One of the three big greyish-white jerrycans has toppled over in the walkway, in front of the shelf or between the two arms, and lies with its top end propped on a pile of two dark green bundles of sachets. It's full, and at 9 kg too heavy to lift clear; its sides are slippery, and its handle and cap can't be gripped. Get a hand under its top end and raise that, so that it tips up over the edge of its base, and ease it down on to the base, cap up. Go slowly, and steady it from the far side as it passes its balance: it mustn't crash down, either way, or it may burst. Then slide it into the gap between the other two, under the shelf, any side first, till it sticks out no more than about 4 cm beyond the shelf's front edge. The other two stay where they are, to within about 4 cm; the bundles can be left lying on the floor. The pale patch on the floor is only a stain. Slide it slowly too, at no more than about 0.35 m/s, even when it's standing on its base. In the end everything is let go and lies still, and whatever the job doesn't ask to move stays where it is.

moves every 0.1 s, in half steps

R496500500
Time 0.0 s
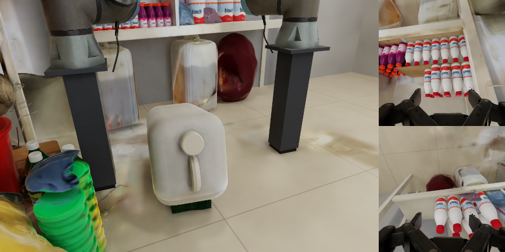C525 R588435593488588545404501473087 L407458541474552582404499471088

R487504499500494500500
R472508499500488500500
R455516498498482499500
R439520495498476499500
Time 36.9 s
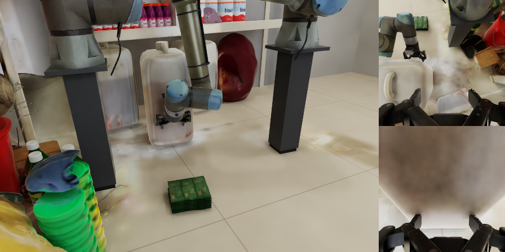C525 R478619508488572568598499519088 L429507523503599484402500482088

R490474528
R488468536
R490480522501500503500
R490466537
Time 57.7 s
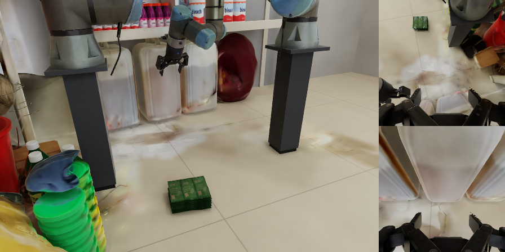C525 R476573557478586547591500542088 L429507523503599484402500482088

hold
hold
hold
hold
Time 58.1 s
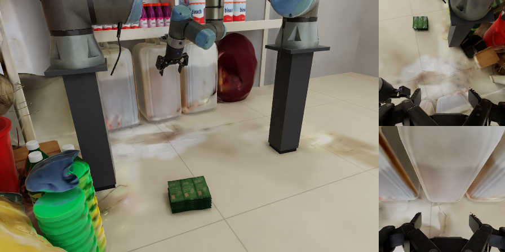C525 R476573557478586547591500542088 L429507523503599484402500482088

hold
hold
hold
hold
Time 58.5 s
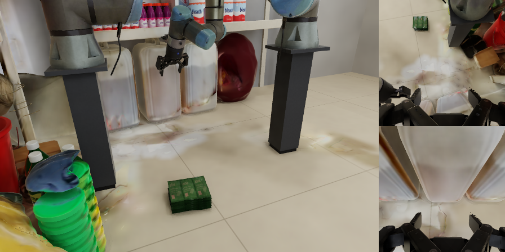C525 R476573557478586547591500542088 L429507523503599484402500482088

hold
hold
hold
hold
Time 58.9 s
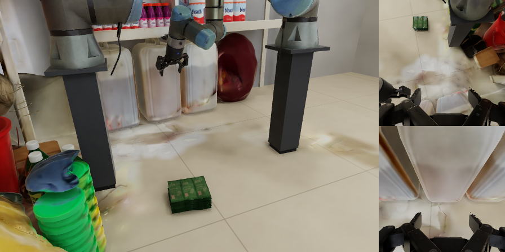C525 R476573557478586547591500542088 L429507523503599484402500482088

done
